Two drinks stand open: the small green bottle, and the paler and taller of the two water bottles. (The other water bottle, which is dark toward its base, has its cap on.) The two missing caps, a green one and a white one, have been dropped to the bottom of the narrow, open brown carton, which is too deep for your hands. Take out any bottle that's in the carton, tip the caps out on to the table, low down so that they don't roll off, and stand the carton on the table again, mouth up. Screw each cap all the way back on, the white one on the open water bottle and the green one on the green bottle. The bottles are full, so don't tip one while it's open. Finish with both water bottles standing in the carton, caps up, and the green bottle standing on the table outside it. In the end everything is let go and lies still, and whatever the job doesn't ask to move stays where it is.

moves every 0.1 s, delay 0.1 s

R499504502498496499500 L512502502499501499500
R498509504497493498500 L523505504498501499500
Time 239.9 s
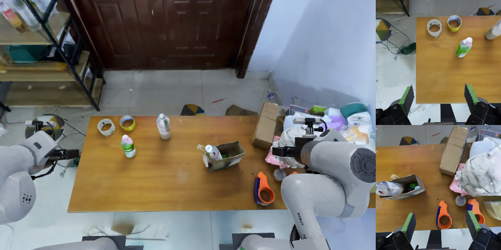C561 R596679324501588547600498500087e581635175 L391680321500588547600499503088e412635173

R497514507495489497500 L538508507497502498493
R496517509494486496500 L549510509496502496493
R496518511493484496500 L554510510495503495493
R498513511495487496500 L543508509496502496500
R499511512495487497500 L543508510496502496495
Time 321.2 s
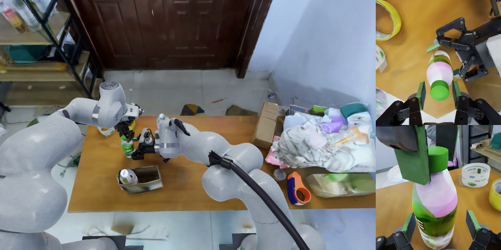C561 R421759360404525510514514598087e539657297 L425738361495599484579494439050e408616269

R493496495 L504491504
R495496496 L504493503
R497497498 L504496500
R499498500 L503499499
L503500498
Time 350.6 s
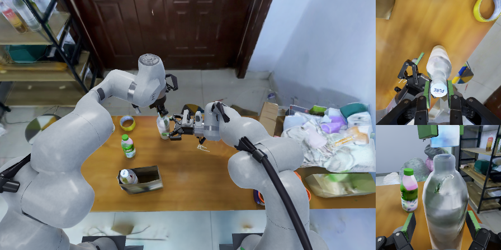C561 R469740382401511513513499599087e560643299 L470712384500600501447499585030e421621275

R494511509
R495511508
R496511508
R495511508
R495509507
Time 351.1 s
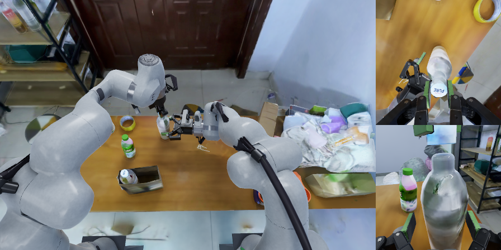C561 R468741383401511513513499599087e559644300 L470712383499600501447499585030e421620275

R496507504
R498504502
R500501501500500500460
R502499501500500500460
R502498500500500500460
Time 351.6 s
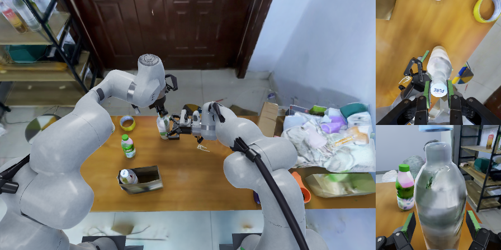C561 R467744384402513513513499599080e557646300 L470712383499600501447499585030e421620275

R501498499500500500460
R501498498500500500472
R501498498500500500481
R501498498500500500481
R501498498500500500481
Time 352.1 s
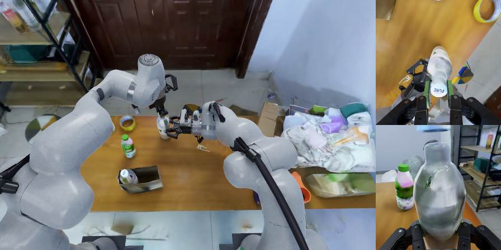C561 R467744385402513513513499599049e557646300 L470712383499600501447499585030e421620275

R501498498
R501498498
R501498498
R501498498
R501498498
R501498498
R501498498
R501498498
R501498498
R500498499
R500498499
R499498500
R499498500
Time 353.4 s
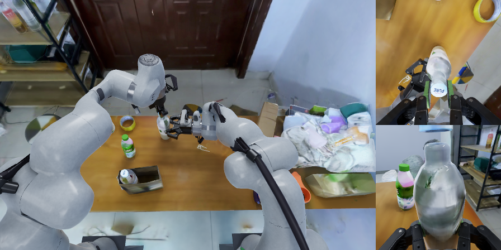C561 R468744384402513513513499599049e557646300 L470712383499600501447499585030e421620275

R499498501
R500498501
R500498501
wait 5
L499502500
L499503500500500499490
L499505500
L499508500
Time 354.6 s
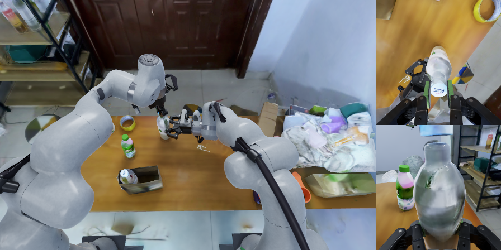C561 R467743384402513513513499599049e557645300 L470712383499600501447499585030e421621275

L500510500
L500511499
L499512498
L499512499
L499510499
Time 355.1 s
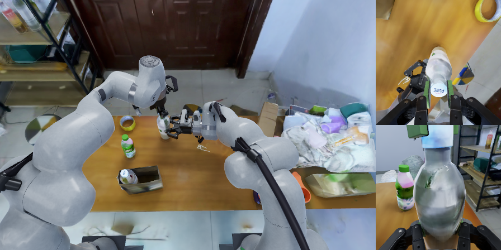C561 R468743384402513513513499599049e557645300 L470715384499600500447499585030e421621276

L499509499
L499510498
R498499499 L499510498
R498499499 L498511498
R498498499 L498510499501516499490
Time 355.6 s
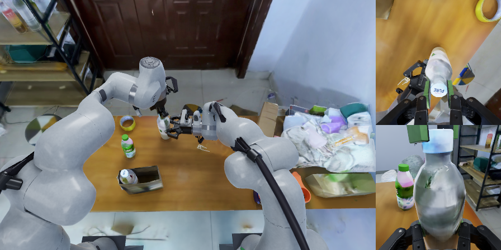C561 R468744384402513513513499599049e557646300 L470716384500600500447500585030e422621276

R498498500 L498509499501531499490
R498498500 L498509499501528499490
R498498500 L498509499501518499490
R498498500 L499509499500509499490
R499498500 L499509499500505499490
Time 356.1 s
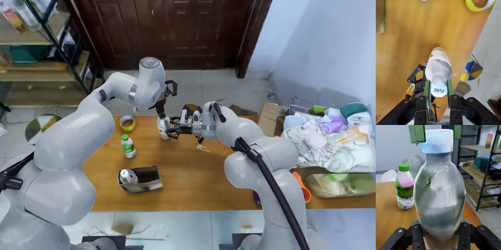C561 R468744384402513513513499599049e557646300 L470716384500600501468499595030e421621276

R499498500 L499509499500504499490
R499498500 L499509499500503499490
R499498500 L499509499
R499498500 L499509499
R499498500 L499509499
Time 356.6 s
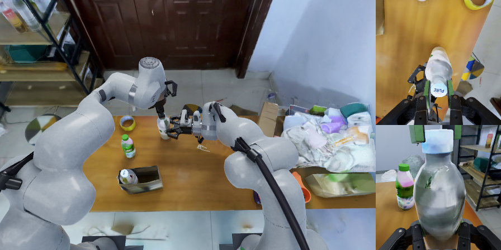C561 R468744384402513513513499599049e557646300 L470716384500600501470499596030e421621277

R499498500 L499509499
R499498500 L499509499
R499498500 L499509499
R499498500 L499509499
R499498500 L499509499500516499490
R499498500 L499509499501530499490
R499498500 L499509500501541500490
L499509500501545500490
L499509500501547500490
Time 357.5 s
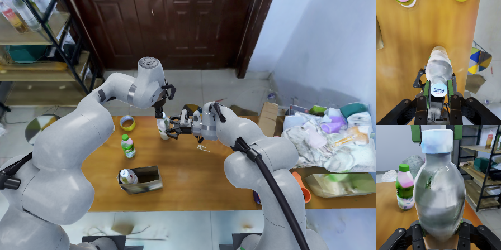C561 R468744384402513513513499599049e557646300 L470716384501600501499499600030e421621277

L499509500500548501490
L500510500500534501490
L500510499500520501490
L500510499500509501490
L499510499499504501490
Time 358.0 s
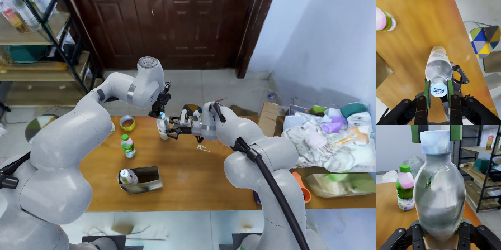C561 R467743384402512513513498599049e557646300 L470716384501600502543498590030e420621277

L499510499
L499510499
L499510499
L499510499
L499510499
L499510499
L499510499
L499510499
L499510499
L500510499499516500490
L500510499499531501490
L500510499499542501490
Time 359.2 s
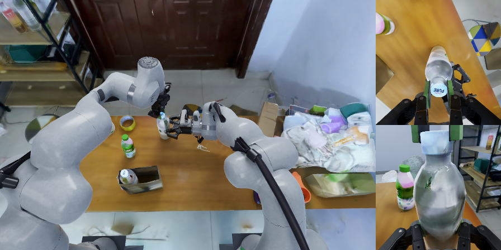C561 R467743384402512513513498599049e557646300 L471716385501600502552498586030e419621277

L500509499499547501490
L500509499499548501490
L501509499499549501490
R502500501 L501508499499549502490
R502501501 L501507499499549502490
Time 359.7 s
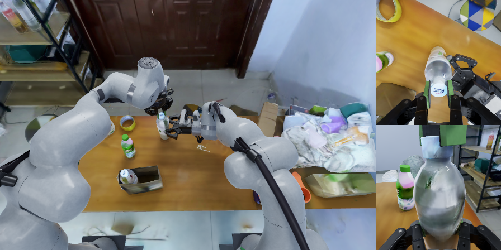C561 R467743384402513512512498599049e557646300 L471717385502600502591497541030e418622278

R502501501 L501506498499549502490
R502502501 L500505498499549502490
R502501501 L500505498499550502490
L499505497499550502490
L499505497499550502490
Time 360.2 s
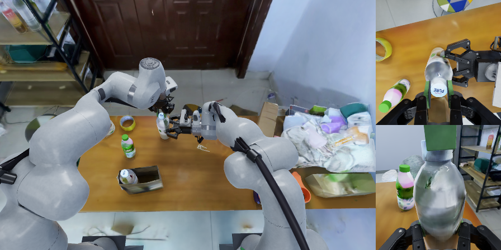C561 R467743384402513513513498599049e557646300 L472717384502600503597499477030e417622279

L499505497499549502490
L498505496499549502490
L498505496498549502490
L497505496499550502490
L496505495499550503490
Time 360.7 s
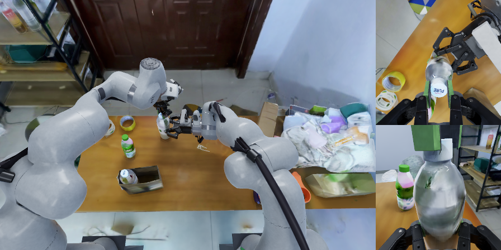C561 R467743384402513513513498599049e557646300 L473717384503600503565500424030e416623280

L495505496499536503490
L495505496498523503490
L495505496498512503490
L495505496498508503490
L494505496498505502490
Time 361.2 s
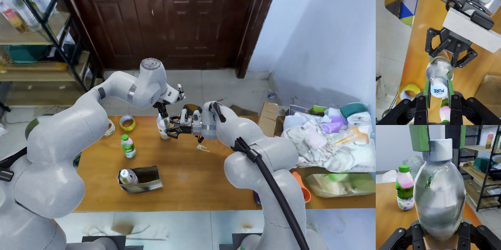C561 R468743385402513513513499599049e557646300 L473717384503600503536501407031e415623280

L494505496498504502490
L494504496498503502490
L495504496498502502490
L495503496
L496502497
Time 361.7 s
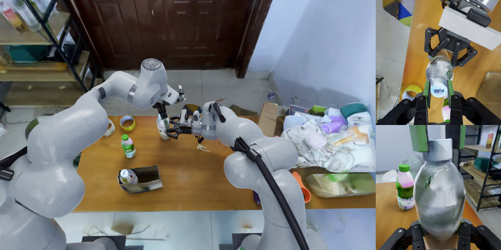C561 R467744384402513513513500599049e557646300 L472718384502600502532501405031e415623281

L496502497
R500498501 L496501498
R500498501 L497501498
L497502498
L497502498
L497502498
L497502498
L497502498
L497502498
L497502499
L497502499
L497502499
L498502499
L498502499
R501499501500500501539 L498502499
R501499501500500501539 L498502499
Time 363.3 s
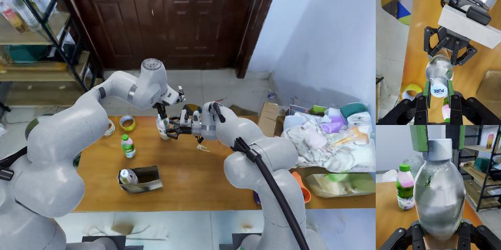C561 R467744384402513513513499599049e557646300 L472718383501600501531501405031e415623281

R500499501500500501539 L498502499
R502506500500500498530 L499501499
R501518496498500496518
R498523493497500495507
R498523492498500495500
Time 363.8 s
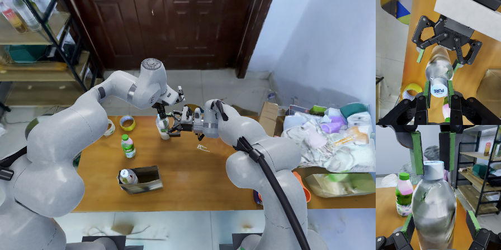C561 R468738386401509513513497599088e558645300 L471718383501600501530501405031e415623281

R497518494498500496500
R497511496
R498504499
hold
R501498502
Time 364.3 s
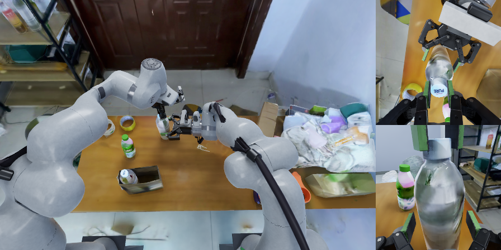C561 R467744384402513513513499599088e557646300 L471718383501600501530501405031e414623281

R501498502
R511496501 L501490499
R521495500 L501479499
R535493498 L501465496500494499490
R545490493 L502451494501490499490
R550487488 L505438493503486498490
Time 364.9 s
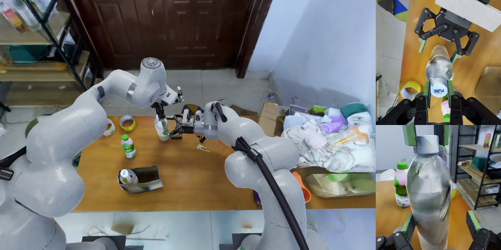C561 R472744386402514514514498599088e558645300 L469717382499600498531499405031e414623280

R552483488 L506431483504482497490
R551479488500498502500 L506429473504480497490
R549477488500497502500 L505431464504479497490
R546474490500497502500 L503436458504479497490
R544472493 L501442453504479497490
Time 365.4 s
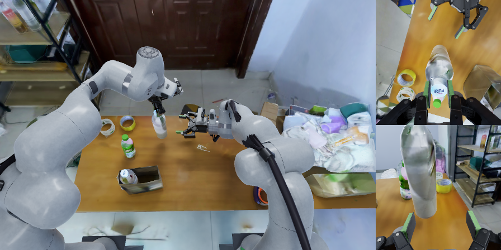C561 R489740386402514515514498599088e565640299 L469702378498600498546499411031e415619274

R543471495 L499446450504479497490
R539470496 L497448449504478497490
R536471496498498501500 L497449449504478497490
R533471496498498501500 L497450449504478497490
R528474495498498501500 L497450449505478497490
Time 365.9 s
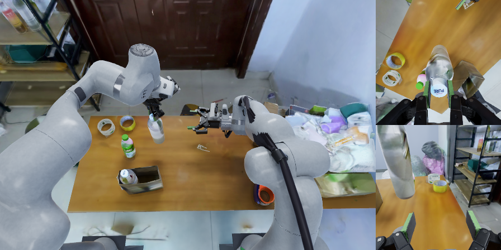C561 R504732388402514515514496599088e571636296 L467689364498600498563500422031e415612259

R525477494497498502500 L498450450505478497490
R522479493497498502500 L497450450505478497490
R518483492497498502500 L497451450505478496490
R516486492497498501500 L497452450505478496490
R513487491497498501500 L498453450506478496490
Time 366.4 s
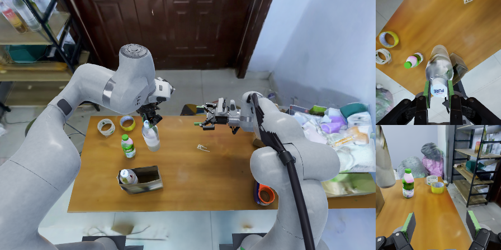C561 R512726390402514515515496599088e574633294 L464677349496600497578501437031e417609243

R510490490498497501500 L498457448506478496490
R507491489498497502500 L498460446506478495490
R505493489498497502500 L498464444506478495490
R505494489497498502500 L497473444506479495490
R505495490497498501500 L498481447507480495490
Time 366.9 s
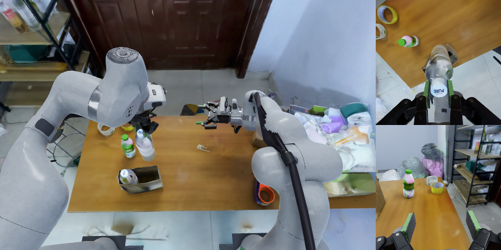C561 R513724390402514515514496599088e575632294 L461667334494600497589504455031e418609227

R505495490497498501500 L499487452507482494490
R504495491 L502489462507486494490
R503495494 L503494470506487494490
R502497496 L505497477506488493490
R500498498 L507499481506489493490
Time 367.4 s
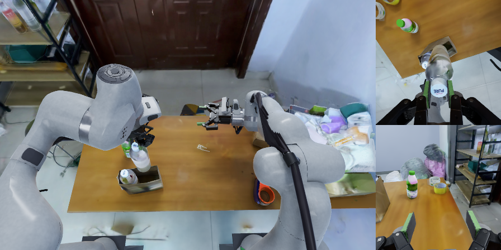C561 R515723388402513513513499599088e576632293 L458667322493600497595506468031e419611214

L508499485506490493490
L508497488507491493490
R499502501 L510493490508493493490
R499502501 L511492492508493493490
R499502501 L512492493508493493490
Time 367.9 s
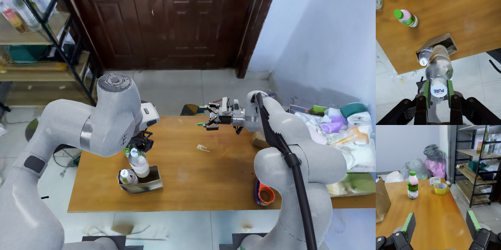C561 R515723388402513513513499599088e576631292 L457672319493600495596506474031e419612211

R499502501 L512493493508493493490
R499502501 L512493494508494493490
R499502501 L512491494508494493490
R499502501 L513488494508495493490
R499502501 L513486494508495493490
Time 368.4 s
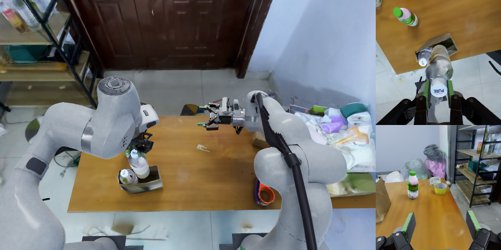C561 R515723388402513513513499599088e576631292 L456674318493600495597506476031e419612210

R499502501 L513485494508495493490
R499502501 L513485494508495493490
R500502501 L510486494508496494490
R500502502 L506487494506497496490
R500502502 L502490495505498498490
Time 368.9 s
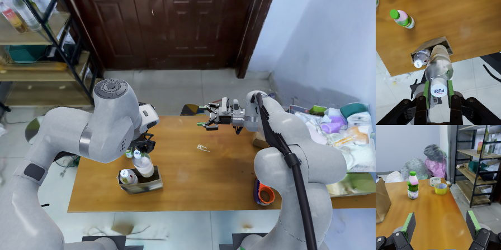C561 R514723387402513513513499599088e576631292 L460673318498600499598502479031e419613207

R500501502 L500493497
L500498500
L501501502
L502502503
L502502503
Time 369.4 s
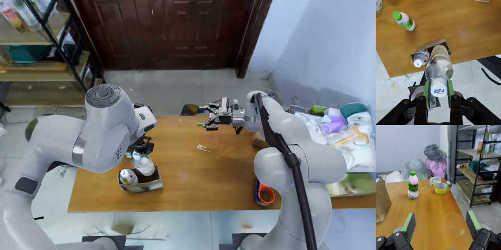C561 R514723387402513513513499599088e576631293 L459670316499600503598501481031e419615202

L502501503
L502500503
L502500503
L502500503
L502500503
L502500503
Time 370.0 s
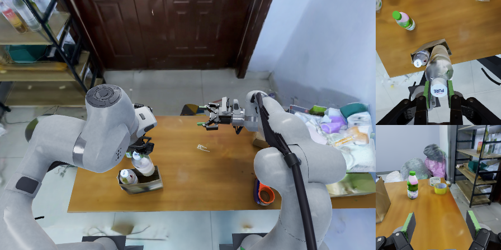C561 R515723388402513513513499599088e576631293 L459671316499600503598501481031e419615203

L502499502
L502498502
L502497501
L501498500
hold
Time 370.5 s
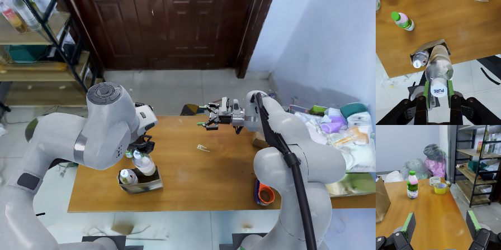C561 R515723388402513513513499599088e576631293 L460671317500600502598501481031e419614204

hold
L499500498
L499500498
L499500498
L498500498
L498500498
L498500499
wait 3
L495501496
L491502492
L491504491
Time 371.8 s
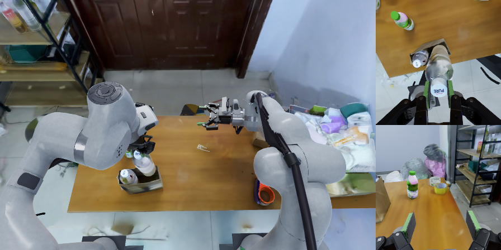C561 R515723388402513513513499599088e576631293 L460671317500600502598501481031e419614204

L491507492
L491509493
L492510494
L492510495
L493510496
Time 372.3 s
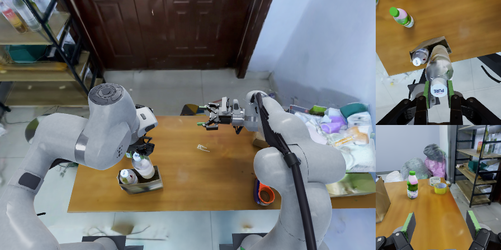C561 R515723388402513513513499599088e576631293 L459673315499600499598501481031e419614204

L494510497503501500490
L495511497503501499490
L496512498504501499490
L496513498504501499490
L496517498504501499490
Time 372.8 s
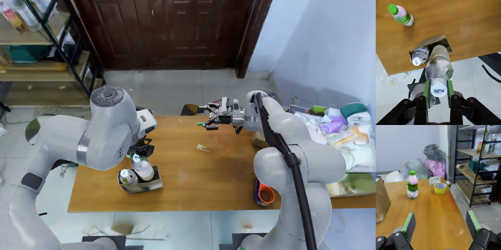C561 R515723388402513513513499599088e576631293 L459676315499600499598501481031e419614204

L496521498504501499490
L496525498503501499490
L497529498503501499490
L498532499502501500490
L500534501
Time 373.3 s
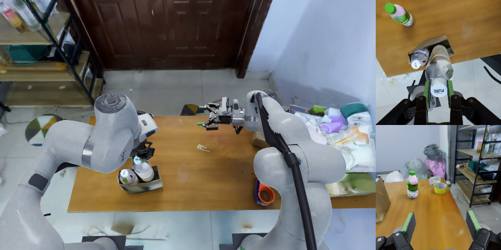C561 R514723388402513513513499599088e576631293 L458683315498600499598502481031e418614204

L501535502501501499490
L501536504500501499490
L502537505
L503538506498500498490
L503539506
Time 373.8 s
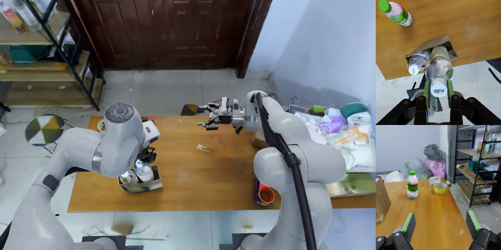C561 R514723388402513513513499599088e576631293 L458694315496600498598504480031e419614205

L503540506
L502540505
L502537503
L501530502
L500525501
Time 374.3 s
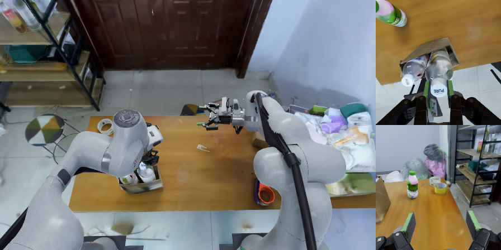C561 R514723388402513513513499599088e576631293 L458706317496600496598503480031e419612210

L500522501
L500520501
L500518501
L500516501
L500515501
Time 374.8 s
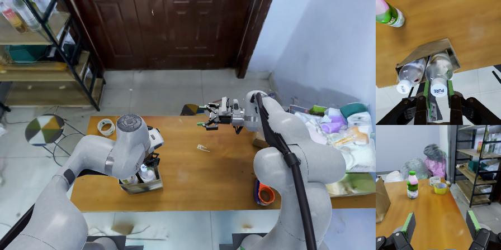C561 R514723388402513513513499599088e576631293 L459712317496600496598503480031e420612212

L500515501
L500516501
L499514501
L499512501
L499509501
